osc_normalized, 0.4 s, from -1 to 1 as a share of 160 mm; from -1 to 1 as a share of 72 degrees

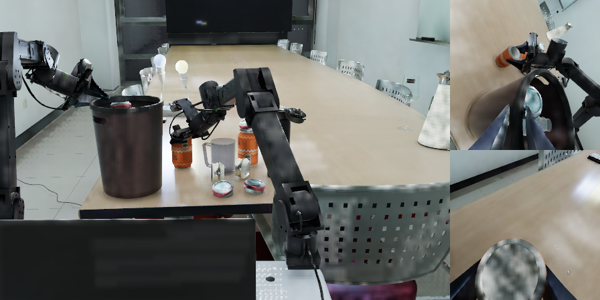R 578 -8 89, 48 64 -60, 79 -61 -2, 59. L 438 190 244, 37 -80 -46, -41 -59 70, 19. Camera -854 -151 488, 96 0 -29, 0 -100 -1

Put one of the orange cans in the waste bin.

[-0.031, -0.034, 0.194, 0.001, 0.000, -0.001, -0.17, -0.002, -0.001, 0.000, 0.000, 0.000, 0.000, 0.67]
